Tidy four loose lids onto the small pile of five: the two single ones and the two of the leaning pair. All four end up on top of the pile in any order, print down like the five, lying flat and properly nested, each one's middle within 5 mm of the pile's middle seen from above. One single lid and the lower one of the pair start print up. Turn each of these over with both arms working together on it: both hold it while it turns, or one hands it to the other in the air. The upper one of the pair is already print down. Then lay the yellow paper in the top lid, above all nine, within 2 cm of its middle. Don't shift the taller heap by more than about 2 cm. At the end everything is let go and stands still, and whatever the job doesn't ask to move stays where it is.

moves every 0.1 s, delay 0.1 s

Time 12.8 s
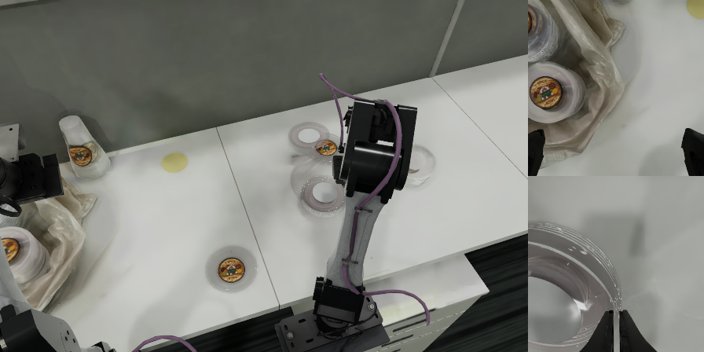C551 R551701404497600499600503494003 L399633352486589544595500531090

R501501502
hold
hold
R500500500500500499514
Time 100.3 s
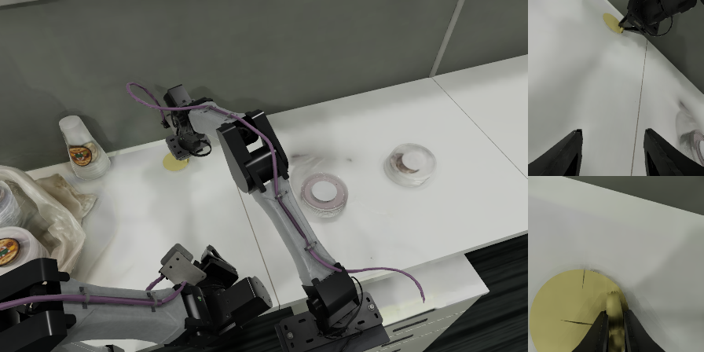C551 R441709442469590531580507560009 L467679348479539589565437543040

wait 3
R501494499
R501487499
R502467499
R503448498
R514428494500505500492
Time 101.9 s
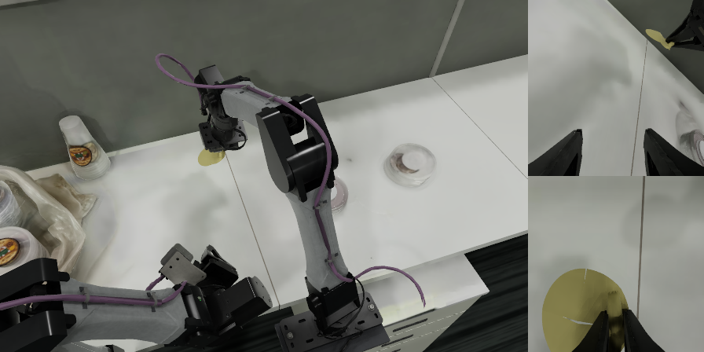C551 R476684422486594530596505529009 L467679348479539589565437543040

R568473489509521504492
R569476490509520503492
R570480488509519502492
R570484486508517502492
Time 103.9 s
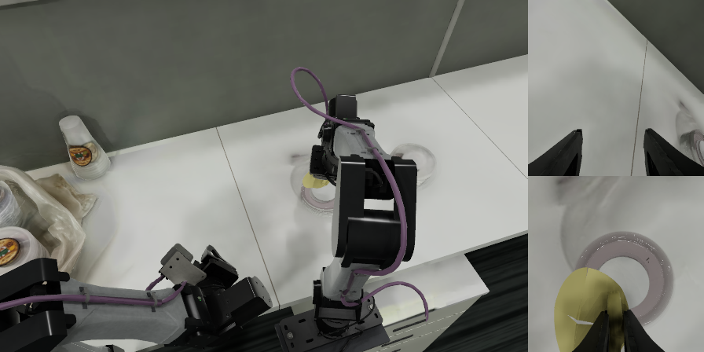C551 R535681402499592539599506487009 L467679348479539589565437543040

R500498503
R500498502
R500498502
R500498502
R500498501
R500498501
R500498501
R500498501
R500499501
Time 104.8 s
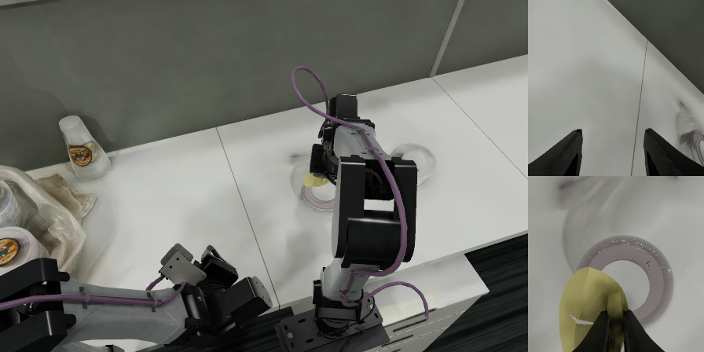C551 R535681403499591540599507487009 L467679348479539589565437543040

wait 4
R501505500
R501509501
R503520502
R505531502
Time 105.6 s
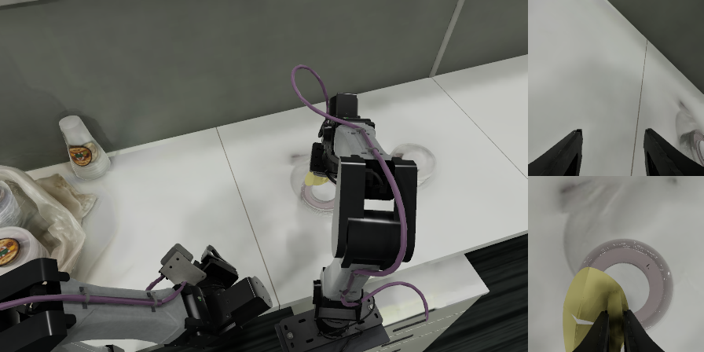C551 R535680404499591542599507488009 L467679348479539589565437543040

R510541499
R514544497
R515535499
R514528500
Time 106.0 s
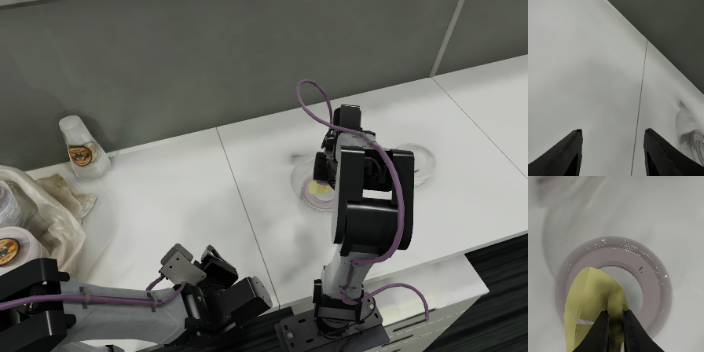C551 R540691403500592540599506485009 L467679348479539589565437543040

R510520500
R506517498
R502514496499497501492
R499513495498497501492
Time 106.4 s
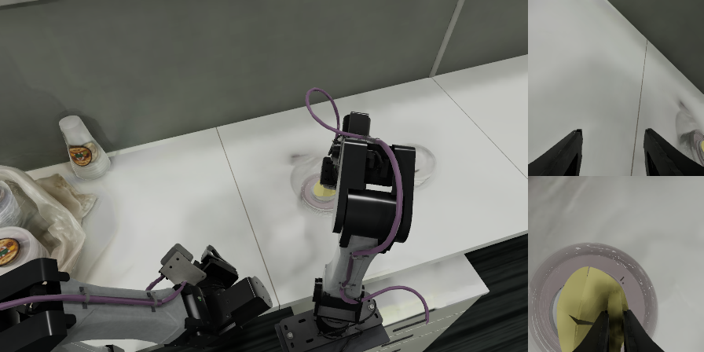C551 R543693405500591542599506486009 L467679348479539589565437543040

R498512494497498501532
R497512493497498501532
R497513493497499501523
R497512493497499501500
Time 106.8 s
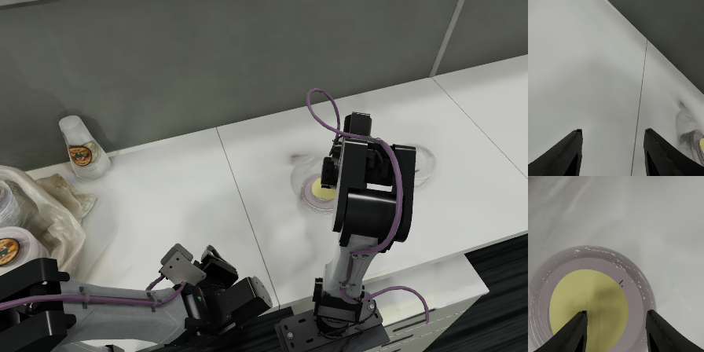C551 R543694405500590543599506487039 L467679348479539589565437543040

R498511493497499501500
R498507495
R499502498
hold
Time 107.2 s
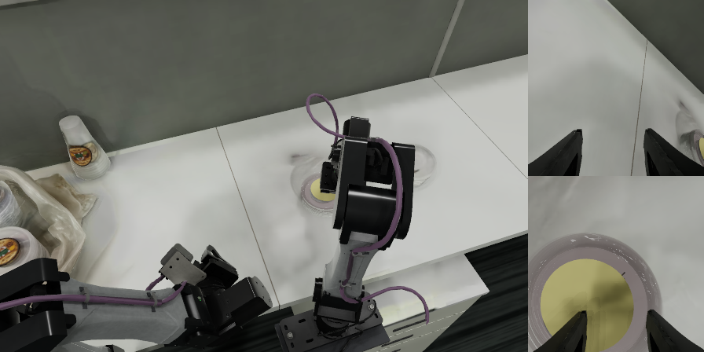C551 R542697403499591540599507487039 L467679348479539589565437543040

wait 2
R500494500
R500489500
R500472495500500500521
R499456491500500500521
R498443482502500500511
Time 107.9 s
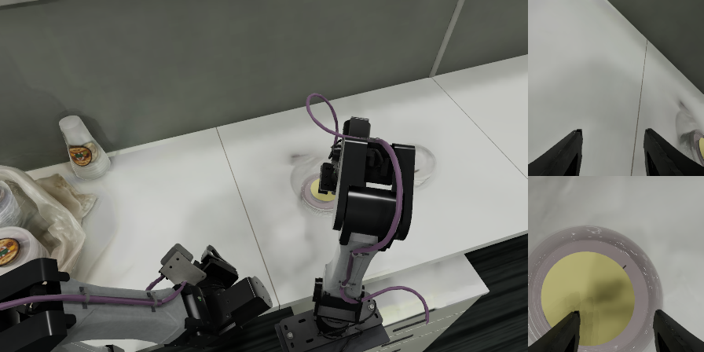C551 R542693402498592539599507487059 L467679348479539589565437543040

R496441472
R495457462
R494470460495500501500
R495483468495500501500
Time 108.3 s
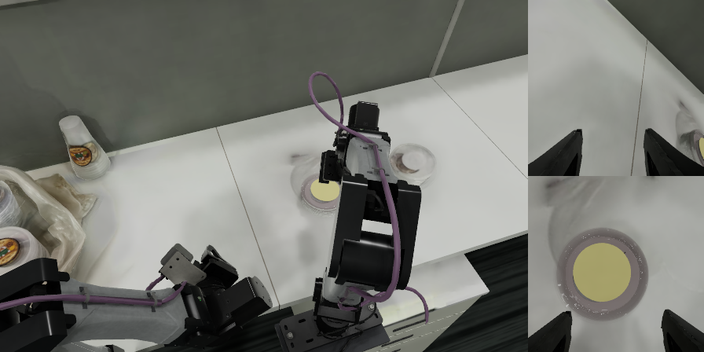C551 R541677395499590544599507488060 L467679348479539589565437543040

R496488475495500501500
R498491485
R499493491
R500493496
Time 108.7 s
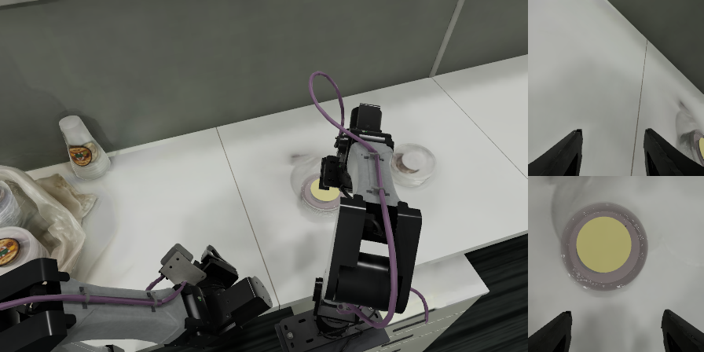C551 R541676389498592540599507488060 L467679348479539589565437543040

R500492498
R500491499
R500491499
R500491500
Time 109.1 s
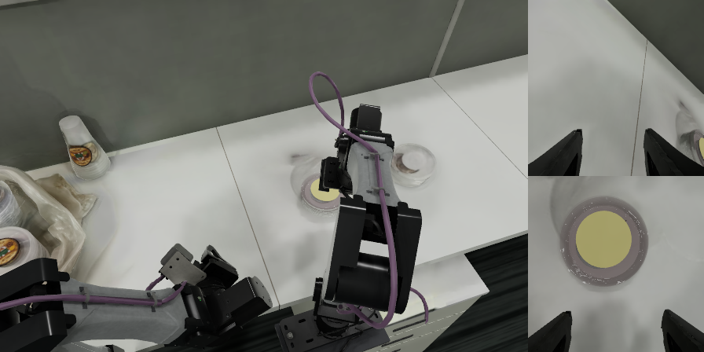C551 R540676388498592539599507488060 L467679348479539589565437543040

R500493501
R500497500
hold
hold
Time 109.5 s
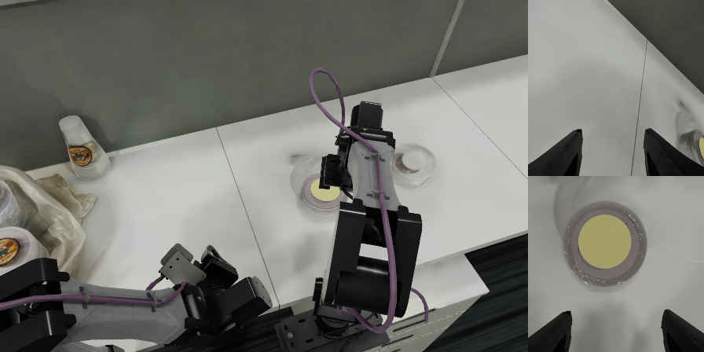C551 R540674389498592540599507488060 L467679348479539589565437543040

hold
hold
hold
hold
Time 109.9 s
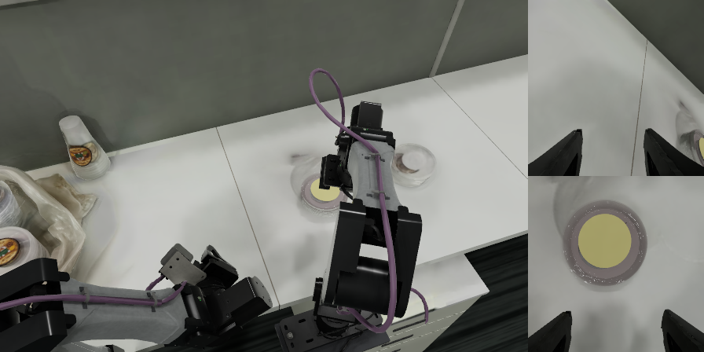C551 R540674389498592540599507488060 L467679348479539589565437543040

hold
hold
hold
hold
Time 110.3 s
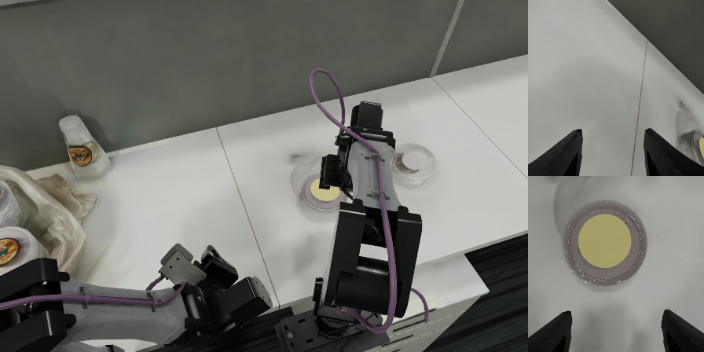C551 R540674389498592540599507488060 L467679348479539589565437543040

hold
hold
hold
hold
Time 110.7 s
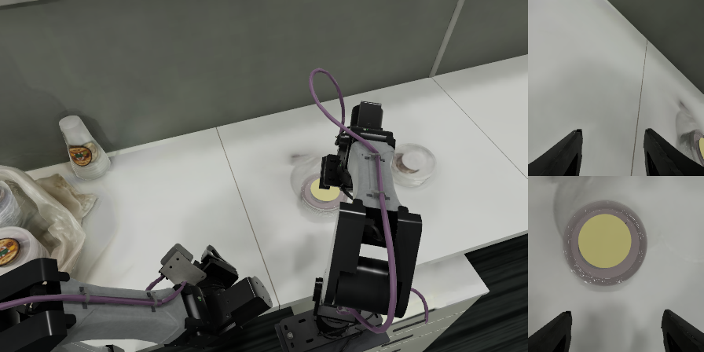C551 R540674389498592540599507488060 L467679348479539589565437543040

done
